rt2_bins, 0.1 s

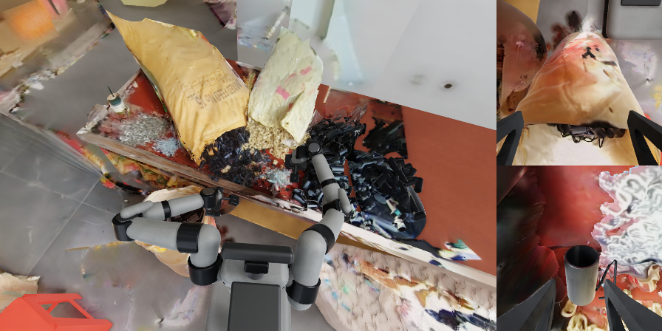R 556 -185 48, 20 -16 -97, 8 99 -14, 41. L 311 193 44, 2 2 -100, -100 -1 -2, 89. Camera -163 20 1174, 53 3 -85, 7 -100 1

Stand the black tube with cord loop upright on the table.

0 129 128 125 129 128 128 138 128 128 128 128 128 128 2
